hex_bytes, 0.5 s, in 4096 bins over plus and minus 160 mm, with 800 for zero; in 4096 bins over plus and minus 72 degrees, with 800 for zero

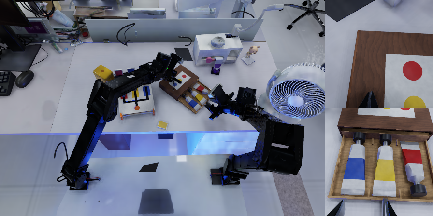R 224 765 445, -57 61 54, 68 -1 73, 40. L 65 783 627, 47 70 54, 76 -1 -65, 0. Camera 832, 1 88 48, 100 -1 0

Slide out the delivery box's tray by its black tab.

7C173D88A7FF77A7F487689F7F675480B7F07FDFFF
